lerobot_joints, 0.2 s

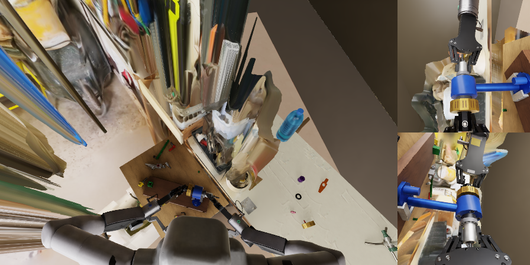R joints 13 59 -83 -108 -62 27 -43, 289 -33 98, 65 75 13, -24 4 97, 24. L joints -45 68 110 -107 41 7 47, 318 87 99, 58 -81 -1, -1 0 -100, 24. Camera 37 12 1202, 47 2 -88, 5 -100 1
{"right_j1.pos": 12.6, "right_j2.pos": 59.0, "right_j3.pos": -83.3, "right_j4.pos": -108.1, "right_j5.pos": -62.4, "right_j6.pos": 26.6, "right_j7.pos": -43.2, "right_grip.pos": 34, "left_j1.pos": -44.8, "left_j2.pos": 67.8, "left_j3.pos": 110.0, "left_j4.pos": -107.2, "left_j5.pos": 41.4, "left_j6.pos": 6.9, "left_j7.pos": 47.3, "left_grip.pos": 34}

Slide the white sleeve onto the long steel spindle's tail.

{"right_j1.pos": 12.8, "right_j2.pos": 58.4, "right_j3.pos": -83.3, "right_j4.pos": -108.0, "right_j5.pos": -62.7, "right_j6.pos": 26.8, "right_j7.pos": -42.6, "right_grip.pos": 0, "left_j1.pos": -44.8, "left_j2.pos": 67.8, "left_j3.pos": 110.0, "left_j4.pos": -107.2, "left_j5.pos": 41.4, "left_j6.pos": 6.9, "left_j7.pos": 47.3, "left_grip.pos": 0}
